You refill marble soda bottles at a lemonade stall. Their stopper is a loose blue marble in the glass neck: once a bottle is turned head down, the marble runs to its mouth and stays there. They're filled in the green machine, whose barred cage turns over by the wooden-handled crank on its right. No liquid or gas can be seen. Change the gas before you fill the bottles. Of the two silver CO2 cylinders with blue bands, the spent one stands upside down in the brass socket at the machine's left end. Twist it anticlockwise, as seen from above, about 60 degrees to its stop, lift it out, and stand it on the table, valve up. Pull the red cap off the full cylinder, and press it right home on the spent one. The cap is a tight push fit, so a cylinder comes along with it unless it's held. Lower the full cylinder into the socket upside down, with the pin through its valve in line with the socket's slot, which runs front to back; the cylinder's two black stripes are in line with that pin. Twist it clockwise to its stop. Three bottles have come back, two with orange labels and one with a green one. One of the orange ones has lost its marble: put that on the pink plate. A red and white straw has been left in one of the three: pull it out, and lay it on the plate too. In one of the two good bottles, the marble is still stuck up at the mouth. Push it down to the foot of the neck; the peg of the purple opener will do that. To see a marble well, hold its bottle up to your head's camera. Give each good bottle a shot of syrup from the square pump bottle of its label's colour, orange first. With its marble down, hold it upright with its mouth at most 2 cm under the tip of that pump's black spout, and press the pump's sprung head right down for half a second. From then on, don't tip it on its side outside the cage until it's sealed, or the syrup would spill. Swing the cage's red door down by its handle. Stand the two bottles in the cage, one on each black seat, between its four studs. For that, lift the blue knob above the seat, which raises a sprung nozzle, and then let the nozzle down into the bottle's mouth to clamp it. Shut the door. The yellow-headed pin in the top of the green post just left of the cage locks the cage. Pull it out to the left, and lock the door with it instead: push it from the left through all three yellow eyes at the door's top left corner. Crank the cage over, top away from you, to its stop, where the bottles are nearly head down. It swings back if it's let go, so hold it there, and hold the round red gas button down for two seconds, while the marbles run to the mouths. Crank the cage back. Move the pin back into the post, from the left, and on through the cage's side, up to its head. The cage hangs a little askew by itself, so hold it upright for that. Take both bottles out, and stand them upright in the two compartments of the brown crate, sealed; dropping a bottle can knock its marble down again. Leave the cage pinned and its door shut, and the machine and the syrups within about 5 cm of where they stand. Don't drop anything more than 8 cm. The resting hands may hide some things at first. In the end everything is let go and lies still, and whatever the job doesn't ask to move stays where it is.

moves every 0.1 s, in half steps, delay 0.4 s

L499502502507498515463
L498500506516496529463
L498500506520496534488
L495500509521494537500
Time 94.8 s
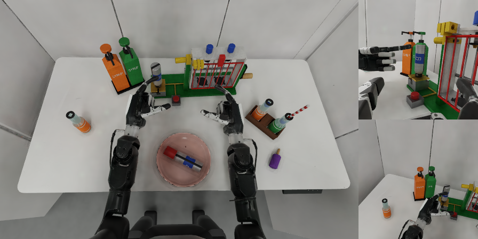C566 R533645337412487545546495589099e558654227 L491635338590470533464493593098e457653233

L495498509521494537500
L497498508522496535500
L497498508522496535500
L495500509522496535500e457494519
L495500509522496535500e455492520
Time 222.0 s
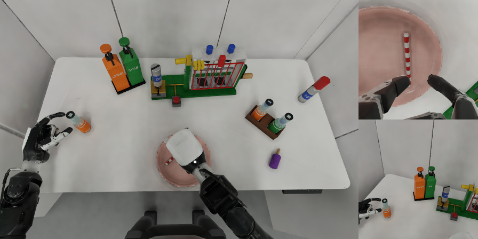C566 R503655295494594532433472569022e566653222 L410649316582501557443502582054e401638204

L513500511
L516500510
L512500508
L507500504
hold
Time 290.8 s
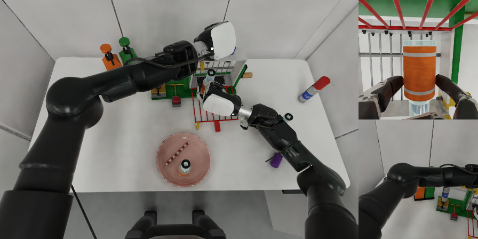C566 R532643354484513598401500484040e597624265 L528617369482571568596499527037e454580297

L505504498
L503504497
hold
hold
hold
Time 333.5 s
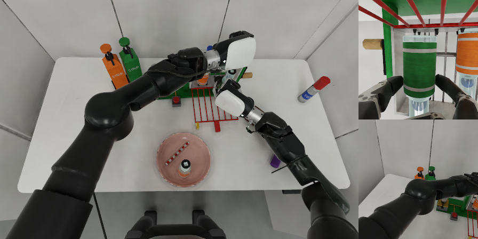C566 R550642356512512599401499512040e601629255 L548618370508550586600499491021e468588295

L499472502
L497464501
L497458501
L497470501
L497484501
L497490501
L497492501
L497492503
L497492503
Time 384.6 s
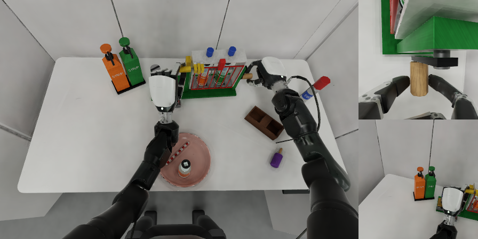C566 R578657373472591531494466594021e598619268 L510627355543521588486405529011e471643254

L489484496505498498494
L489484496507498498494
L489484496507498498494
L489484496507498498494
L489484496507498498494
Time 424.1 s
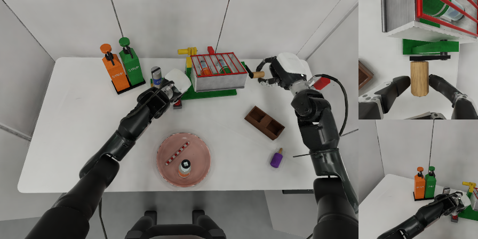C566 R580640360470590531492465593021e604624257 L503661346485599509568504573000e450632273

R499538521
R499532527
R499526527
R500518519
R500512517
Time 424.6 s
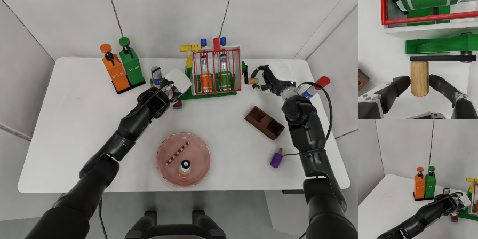C566 R580651363471591531491466594021e600627258 L503661346485599509568504573000e450632273

R501508515
R501508515
R502506513
R502504511
R502504511 Le492494506
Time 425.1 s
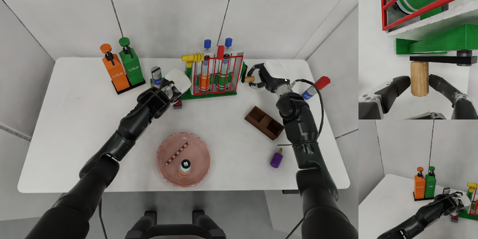C566 R579656368471591530491466594021e596626263 L503661346485599509568504573000e450632273

R502504513 Le492494506
R503502510 L497498503
R503502503 L501496503
R504502499 L503498499
R503502497
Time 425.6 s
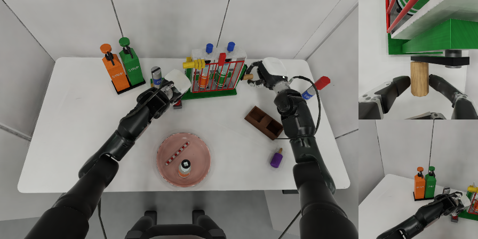C566 R578657372471591530492466594021e594624267 L503661345485599507568505573000e450631273

R503502497
R503502497
R503502497
R503502497
hold
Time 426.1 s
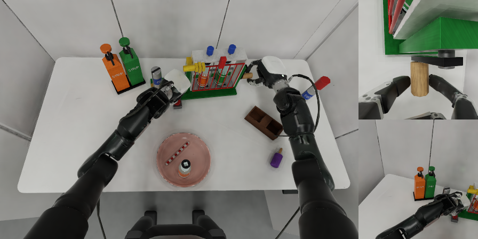C566 R578657373471591530492466594021e593624268 L503661345485599508568505573000e449631274

L509498486509500486540
L517498474515498474540
L512498464517498468526
L504498463515496467508
L495486473518492466505
L492474480518490466500
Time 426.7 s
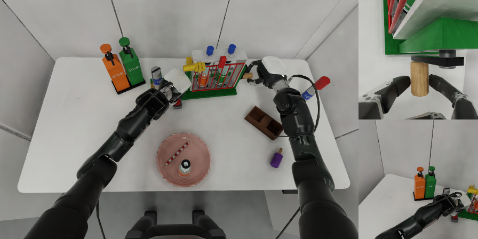C566 R578657373471591530491466594021e593624268 L505658344494599515568493573030e448634270

L489468483518490466500
L487464487517490468500
L487460489517488468500
L486456491516488465500
L488454492516490465500
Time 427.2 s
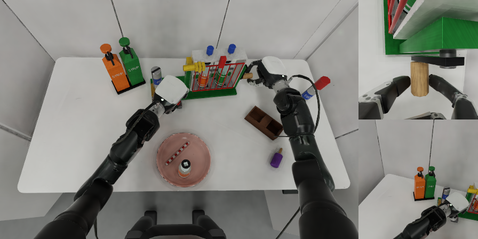C566 R578657373470591530491466594021e593624268 L507653339521593531558463572034e444644257

L490452492518490466500
L489450494518490466500
L491450497516490465500
L493450502516490465500e542512470
L496448505516490465500e548508476
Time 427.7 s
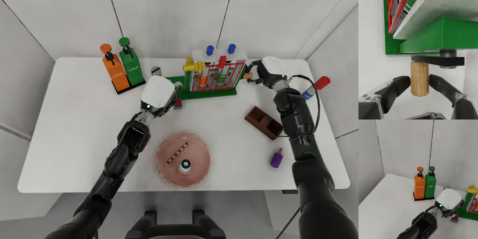C566 R578657373470591530491466594021e593624268 L503641339541577549538437568034e445649247

L506448513517492463500
L512450519515494463500
L518470521509496474500
L521484520505498485500
L521490518503500491500
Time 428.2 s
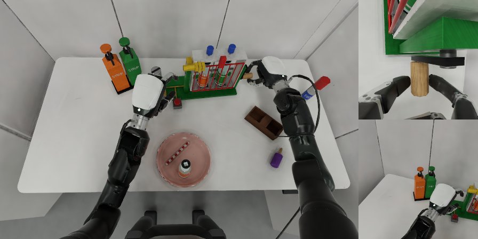C566 R578657373470591530491466594021e593624268 L502627340555556562514420559035e451651241

L516492514503500492500
L514492513503500492500e503494516
L513492513504500495500e500494517
L513494511503500497500
L511494510504500495500
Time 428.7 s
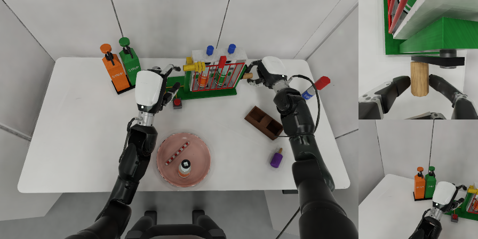C566 R578657373470591530491466594021e593624268 L505623344561542567498416554035e458650243

L508496507
L508496503
L506496500
L504496499
L504496499
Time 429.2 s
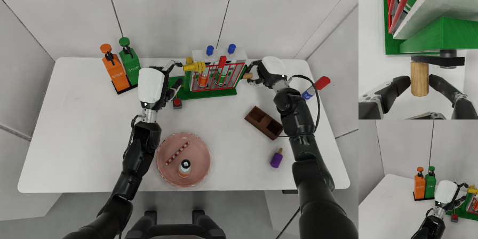C566 R578657373470591530491466594021e593624268 L507622347562538569494415552035e460649246

L504496499
L503498499
hold
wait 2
L509506511
L517510518498500499500
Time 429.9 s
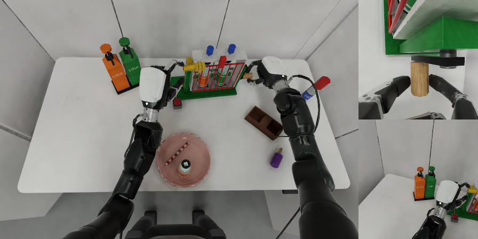C566 R578657373470591530491466594021e593624268 L508621347562537569494415552035e460649247

L520510522
L519504519
L513502513
L509502510
L509502511e492494516
L511504512e492492518
L513504513499500504500
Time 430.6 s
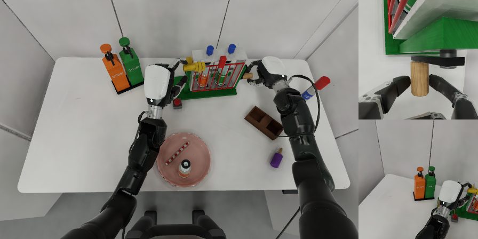C566 R578657373470591530491466594021e593624268 L511623351563538568494415553035e463647249

L506506513
L502502507
hold
hold
hold
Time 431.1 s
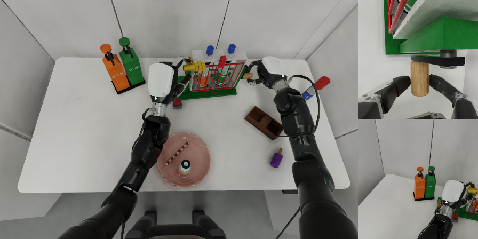C566 R578657373470591530491466594021e593624268 L514624353563537568493415553035e463646252

L497502501500498500492
L499500502500500500492
L500500500500500500484
L500500500500500500484
L500500500500500500487
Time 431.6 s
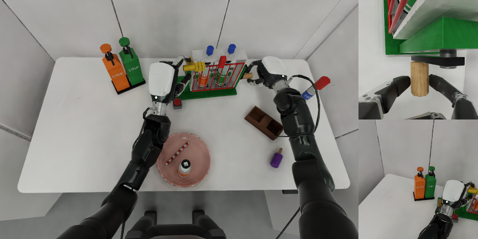C566 R578657373470591530491466594021e593624268 L514624354563538568493416553035e463645253

L500502500500500500490
L500502500500500500490
L500502500500500500494
L500502500500500500494
L500502500500500500494
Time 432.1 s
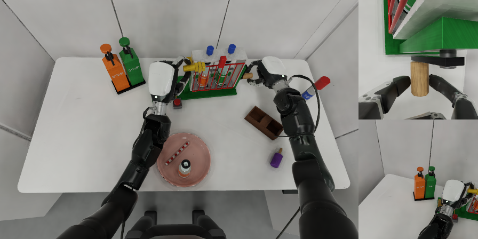C566 R578657373470591530491466594021e593624268 L514624354563538568493415553018e463645253

hold
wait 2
L487500502499500502486
L472500501
L462498500
L458500498
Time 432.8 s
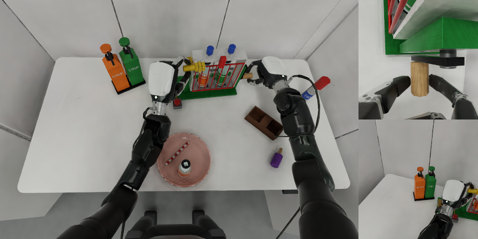C566 R578657373470591530491466594021e593624268 L514624354563537568493415553018e463645253

L454500497
L455500495
L467500497
L473500497
L478498497
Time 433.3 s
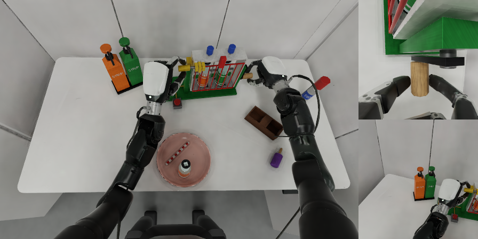C566 R578657373470591530491466594021e593624268 L509624354563538568494415553018e459646253

L476496496
L478498497
L480498495
L482498496
L482496496
